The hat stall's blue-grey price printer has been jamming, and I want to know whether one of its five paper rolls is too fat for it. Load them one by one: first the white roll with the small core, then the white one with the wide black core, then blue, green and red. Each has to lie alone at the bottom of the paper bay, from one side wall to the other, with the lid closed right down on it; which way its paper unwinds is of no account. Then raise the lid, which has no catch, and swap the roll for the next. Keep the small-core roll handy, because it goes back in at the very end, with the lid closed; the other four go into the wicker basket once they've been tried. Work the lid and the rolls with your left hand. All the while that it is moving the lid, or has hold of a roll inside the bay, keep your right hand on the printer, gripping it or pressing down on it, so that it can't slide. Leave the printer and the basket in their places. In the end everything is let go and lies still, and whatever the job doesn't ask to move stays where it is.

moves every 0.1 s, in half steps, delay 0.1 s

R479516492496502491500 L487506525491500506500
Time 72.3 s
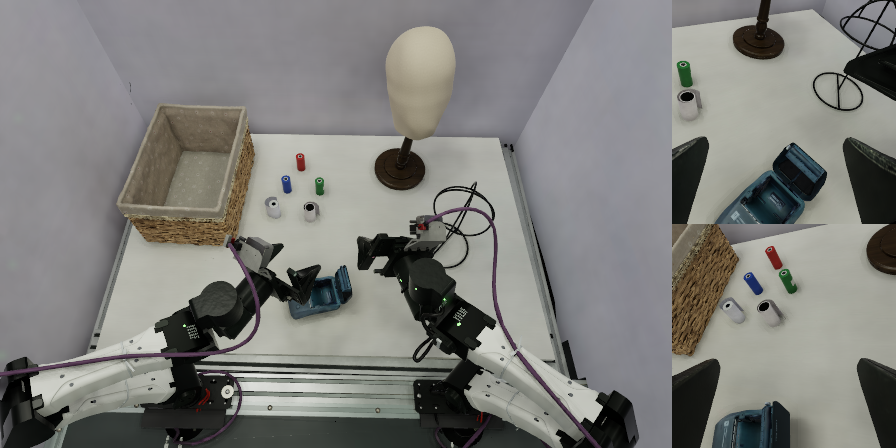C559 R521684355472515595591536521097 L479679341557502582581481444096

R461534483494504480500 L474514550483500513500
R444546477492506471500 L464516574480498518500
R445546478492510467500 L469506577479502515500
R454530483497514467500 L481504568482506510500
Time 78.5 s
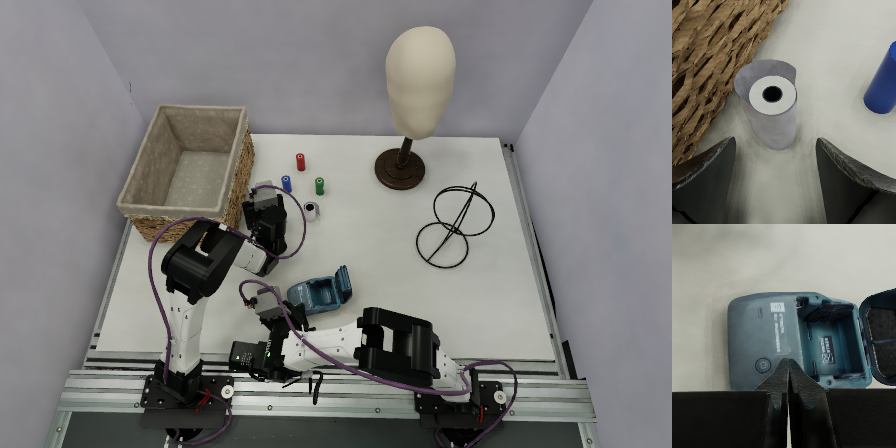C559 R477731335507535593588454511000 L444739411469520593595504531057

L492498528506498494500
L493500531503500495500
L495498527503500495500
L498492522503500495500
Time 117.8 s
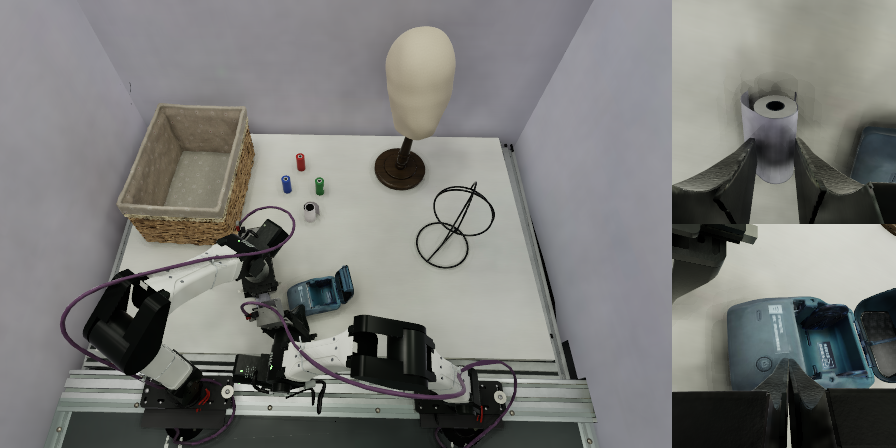C559 R477731334505521598589455505000 L452740345493596527598501521025

R511584486468500494500
R511584486467500496500
R511584486468500494500
R511584486468500494500
R509584485468500494500 L501500498500500500514
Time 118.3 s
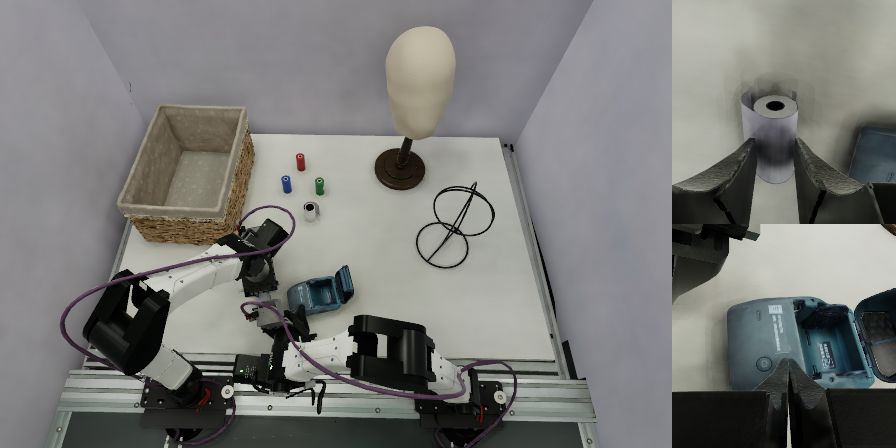C559 R477731334505521598589455505000 L452740345494596527598500521025

R511584486468500494500
R511584486468500494500 L500500500500500500514
R511584486468500494500
R511584486468500494500 L500496500
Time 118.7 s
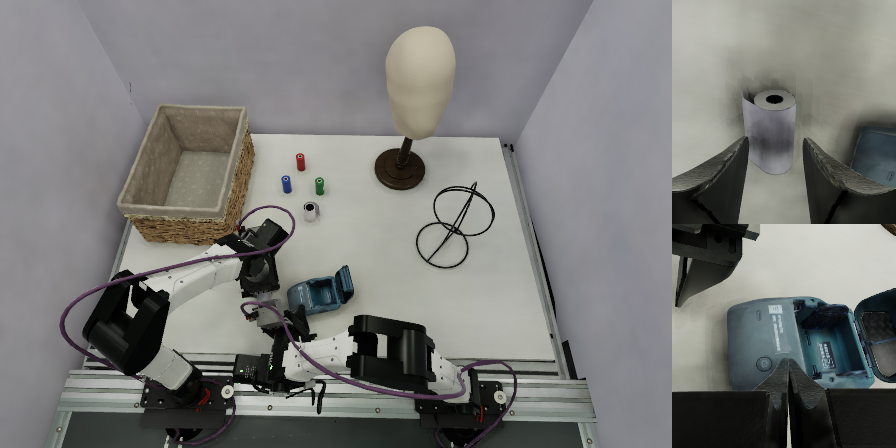C559 R477731334505521598589455505000 L452739345494596527598500521039

R511584486467500496500 L501490498
R511584486468500494500 L500460500
R509584485468500494500 L500432500
R511584483468500494500 L502420508513506498500
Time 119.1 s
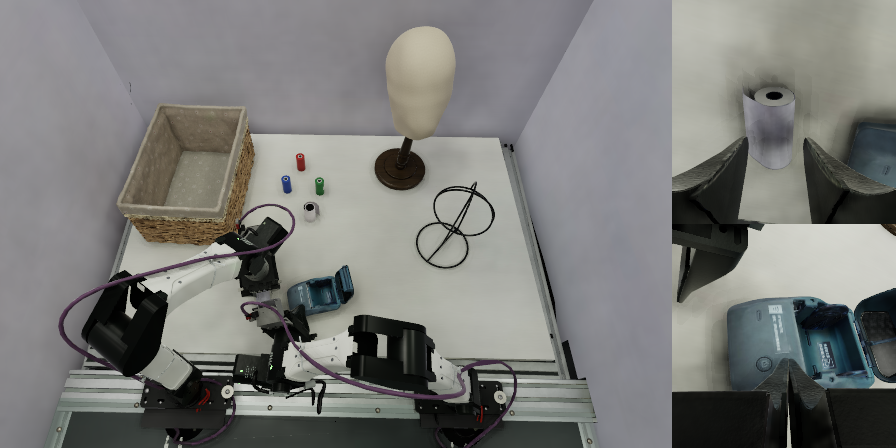C559 R477731334505521598589455505000 L452735346494596528598500521039

R509584485468500494500 L503426511522514499500
R511584486468500494500 L502454523528522501500
R511584486467500496500 L511472540532526501500
R511584486468500494500 L522486563538528500500
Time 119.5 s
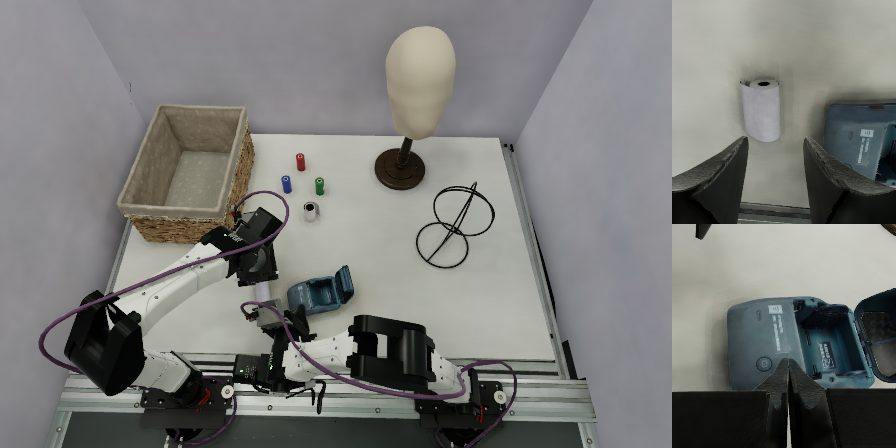C559 R477731334505521598589455505000 L453724349498592539599495516039

R511584486468500494500 L531492580542530497500
R511584486468500494500 L534492587544532494506
R511584486468500494500 L538488591544532494506
R511584486468500494500 L541482593545532492509
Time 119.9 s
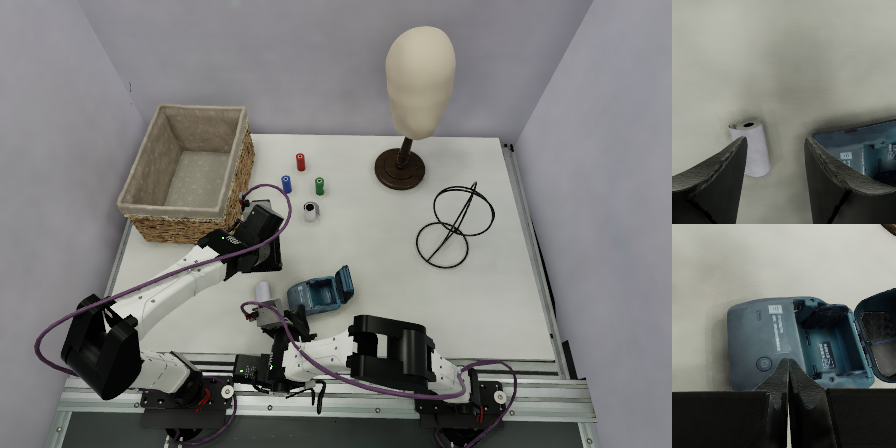C559 R477731334505521598589455505000 L458721359507582557600492499044

R511584486468500494500 L541478598546530491505
R511584486467500496500 L543486597546530491509
R511584486468500494500 L547492595543532491506
R511584486468500494500 L553504594543534491510
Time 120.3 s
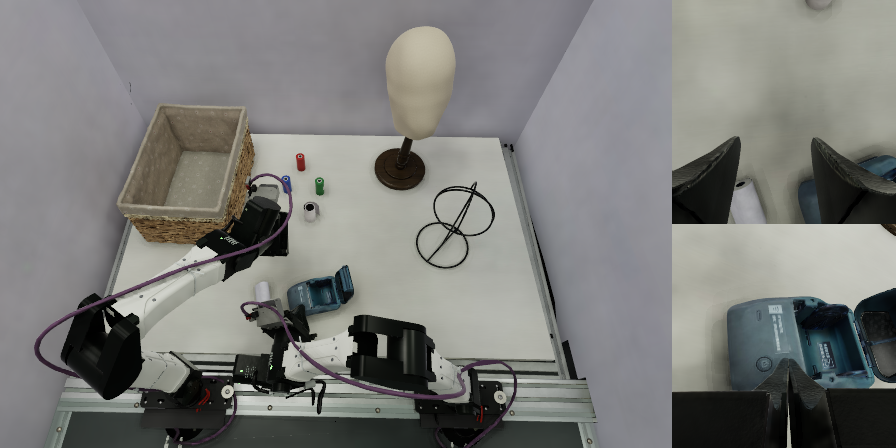C559 R477731334505521598589455505000 L462715372517568572598490485054

R509584485468500494500 L557510594546536491506
R511584486468500494500 L556520591548536490509
R511584486467500496500 L556524584548534490505
R511584486468500494500 L548516567541528490500
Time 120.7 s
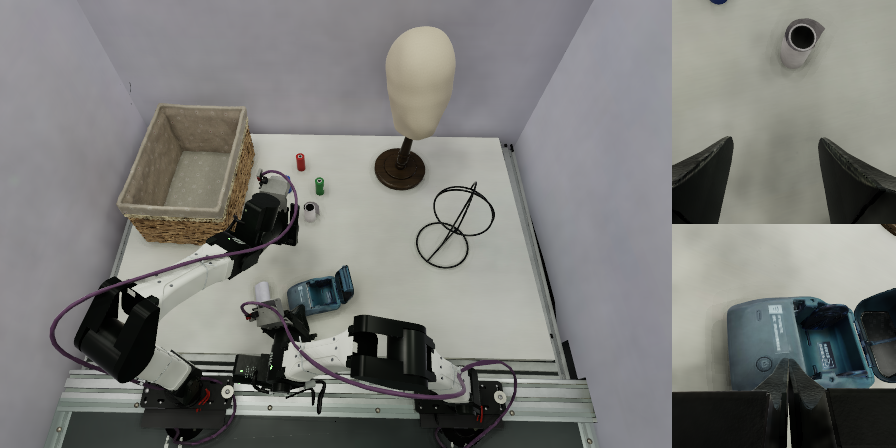C559 R477731334505521598589455505000 L468718384528554579595493471064

R511584486468500494500 L542512557540524489500
R509584485467500496500 L539506547538522488500
R511584486468500494500 L533512542535520489500
R511584486468500494500 L527520533530518490500
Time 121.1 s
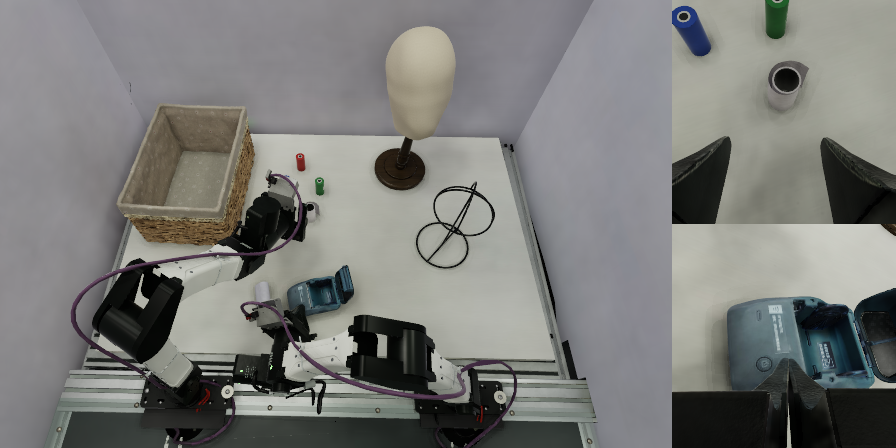C559 R477731334505521598589455505000 L472720391536541584593495462064

R511584486468500494500 L520514524524516491500
R511584486468500494500 L518508520524516491500
R511584486468500494500 L516506517526516492500
R509584485468500494500 L515512514526516492500
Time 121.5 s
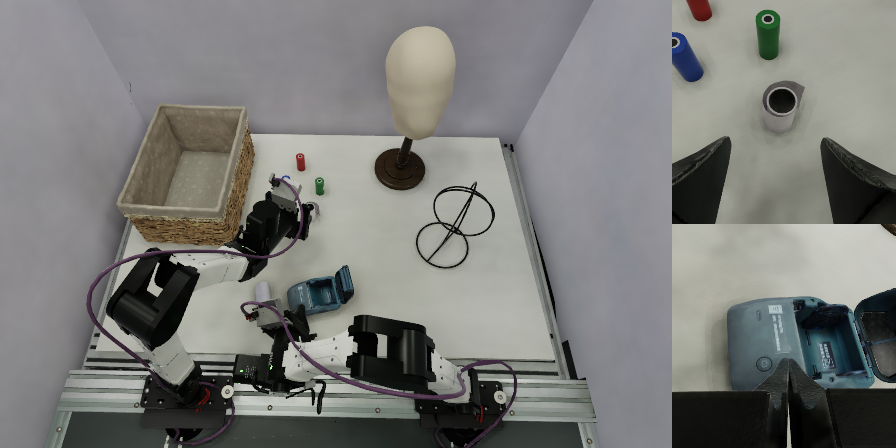C559 R477731334505521598589455505000 L474721394540533585591497458064

R511584486468500494500 L514520511525516494500
R511584486468500494500 L514518511525516494500
R511584486467500496500 L512510507520514494500
R511584486468500494500 L508504503515510495500
